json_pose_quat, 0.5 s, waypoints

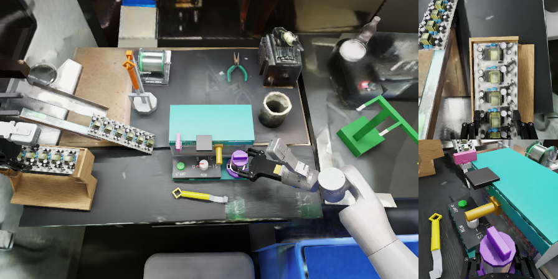R 435 -126 78, 42 80 -43, 89 -47 0, 46. L 431 433 161, 2 -25 -97, -99 11 -5, 52. Camera 150 -1 865, 41 -4 -91, -3 -100 3
{"right": {"position": [0.435, -0.126, 0.078], "rotation": [0.275, -0.722, -0.438, -0.460], "gripper": 0.046}, "left": {"position": [0.431, 0.433, 0.161], "rotation": [0.078, 0.660, -0.740, 0.100], "gripper": 0.052}}

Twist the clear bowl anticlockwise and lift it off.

{"right": {"gripper": 0.036}, "left": {"position": [0.435, 0.434, 0.147], "rotation": [0.088, 0.664, -0.737, 0.088], "gripper": 0.012}}
